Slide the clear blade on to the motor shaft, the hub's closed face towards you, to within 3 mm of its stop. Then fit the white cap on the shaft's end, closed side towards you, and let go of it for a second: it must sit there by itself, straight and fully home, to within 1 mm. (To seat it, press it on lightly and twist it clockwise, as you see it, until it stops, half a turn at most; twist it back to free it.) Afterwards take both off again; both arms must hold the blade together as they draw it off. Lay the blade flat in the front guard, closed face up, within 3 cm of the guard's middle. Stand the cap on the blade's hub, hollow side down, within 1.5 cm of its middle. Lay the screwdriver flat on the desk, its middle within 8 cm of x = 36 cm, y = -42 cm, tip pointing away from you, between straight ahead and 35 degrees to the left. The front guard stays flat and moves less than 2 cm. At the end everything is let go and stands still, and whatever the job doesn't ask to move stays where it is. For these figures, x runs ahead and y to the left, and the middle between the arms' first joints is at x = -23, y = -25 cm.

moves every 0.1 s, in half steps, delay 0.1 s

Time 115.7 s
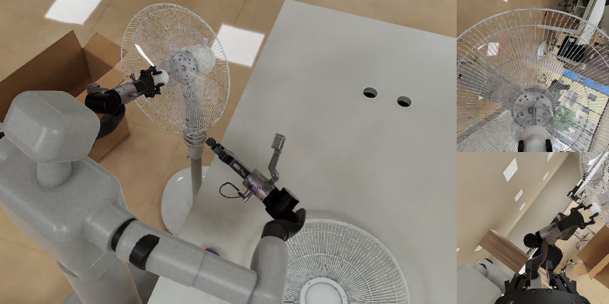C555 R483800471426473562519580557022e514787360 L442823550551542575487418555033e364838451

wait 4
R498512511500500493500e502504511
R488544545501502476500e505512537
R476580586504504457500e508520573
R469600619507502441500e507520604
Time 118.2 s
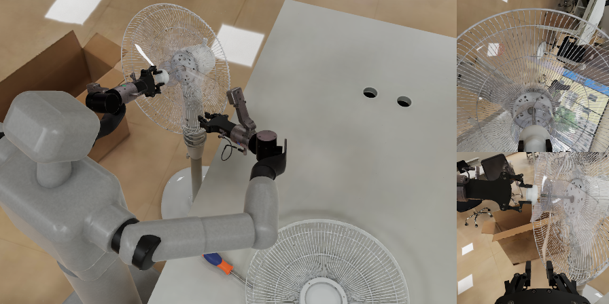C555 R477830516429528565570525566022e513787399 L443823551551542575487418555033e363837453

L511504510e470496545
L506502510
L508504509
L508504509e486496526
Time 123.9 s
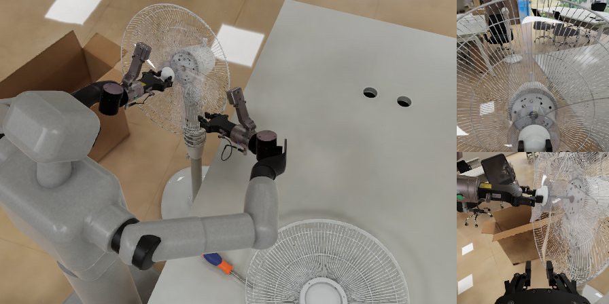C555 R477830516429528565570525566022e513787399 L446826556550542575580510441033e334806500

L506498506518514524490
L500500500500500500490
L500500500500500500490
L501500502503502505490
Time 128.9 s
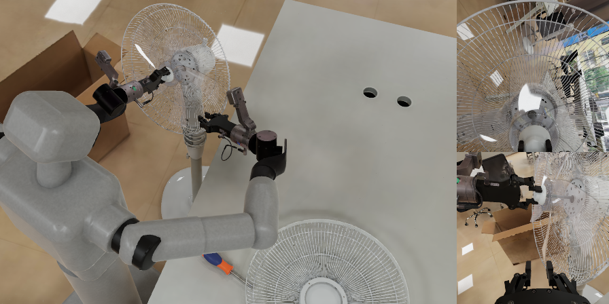C555 R477830516429528565570525566022e513787399 L445825554551542575550415514032e342827481

L488488484
L491490486
L493492488
L493492488
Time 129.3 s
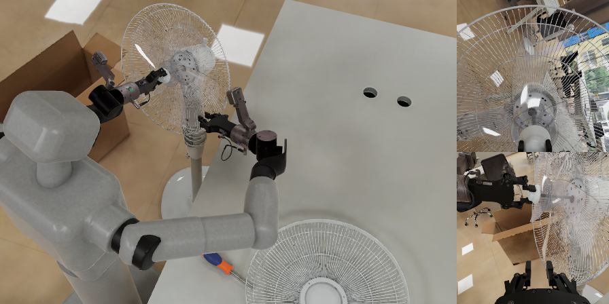C555 R477830516429528565570525566022e513787399 L443824551551542575550415514032e340827480

L493492488
L493492488
L496496493
L499498498
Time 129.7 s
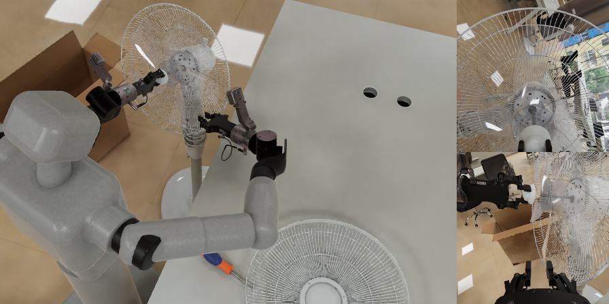C555 R477830516429528565570525566022e513787399 L442823549551542575550415514032e339827480

hold
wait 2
L504486500508504502490e497496507
L524456497529516508490e493486519
L551420487553532516490e486474535
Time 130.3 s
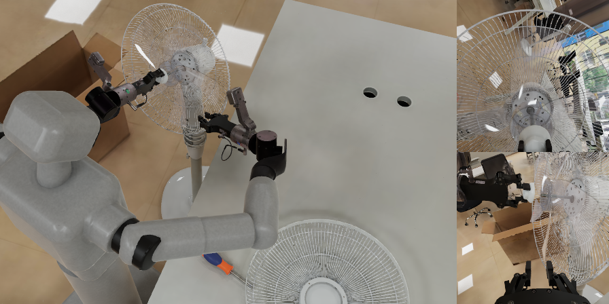C555 R477830516429528565570525566022e513787399 L444819549553536577553415503032e337825482

L574398463572546523490e481460548
L587404428584560532490e472448553
L589436394589570540490e466438555
L574490370586572550490e462430552
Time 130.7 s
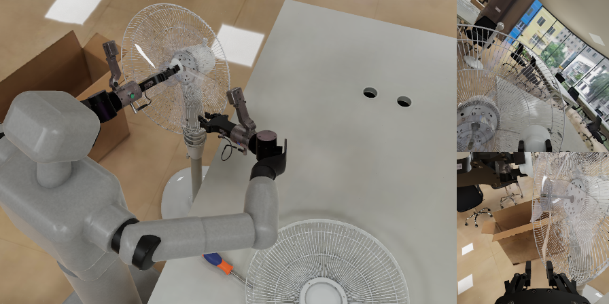C555 R477830516429528565570525566022e513787399 L461800536579508561555447436032e332816491

L548546366576570561490e461428546
L514592380565566565490e462428538
L480614409551556562490e463432528
L455618441539540558490e467440519
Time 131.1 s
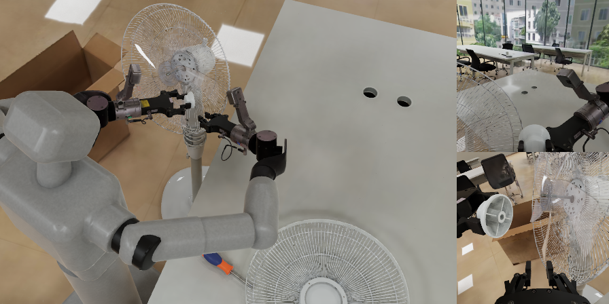C555 R477830516429528565570525566022e513787399 L465816511593526525524507403032e325803498

L450596466527528547490e474454512
L466558484514516529490e484472505
L486520497505504511490e494490502
hold
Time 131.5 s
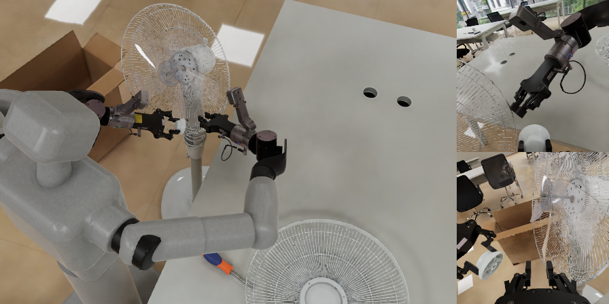C555 R477830516429528565570525566022e513787399 L458829506588544517508523403032e321796500

hold
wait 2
L504504495500504500490e503502501
L518514479499510503490e518510505
L539526457499520506490e541520512
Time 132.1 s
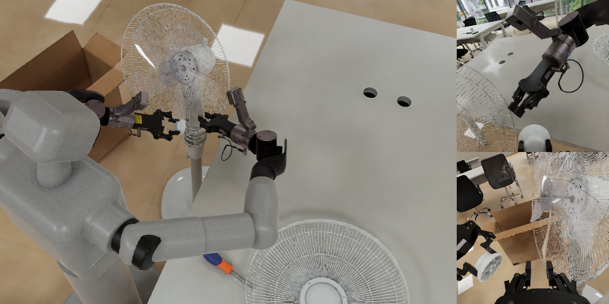C555 R477830516429528565570525566022e513787399 L459830504588545515504523403032e324797501

L558538430499530510490e565528520
L569548411500538514490e588530523
L574556392501546521490e608528524
L571562380506552525490e624518523
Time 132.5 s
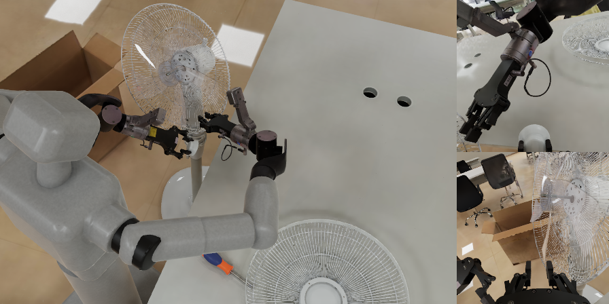C555 R477830516429528565570525566022e513787399 L471841487583555491475522406032e339801505

L560566374512556530490e638506519
L544570380518556536490e648490513
L530568394525554539490e651474504
L517564418532550539490e648460494
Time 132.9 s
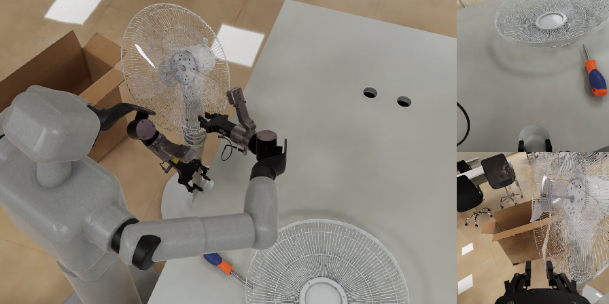C555 R477830516429528565570525566022e513787399 L480856462557576470435520426032e366800507

L508556445537544540490e641448484
L500544474542536537490e630442474
L500530496543528534490e612440467
L499518510540520529490e593444464
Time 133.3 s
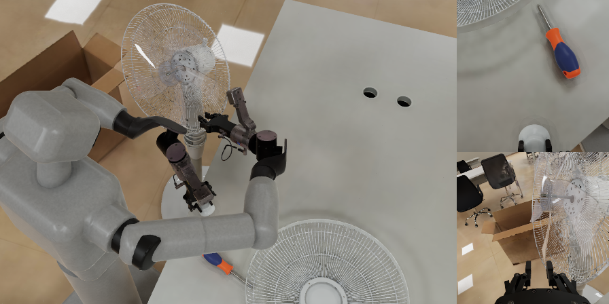C555 R477830516429528565570525566022e513787399 L479866456526595483414515452032e391791503

L502506518534512521490e573450466
L503500519527508513490e551462472
L504498514517506508490e530476481
L503498505508502505490e515490490
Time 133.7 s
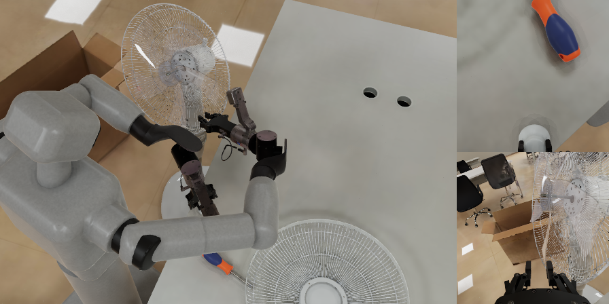C555 R477830516429528565570525566022e513787399 L479867459514599501409513461032e403783498

hold
hold
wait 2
L500506500
L500512500
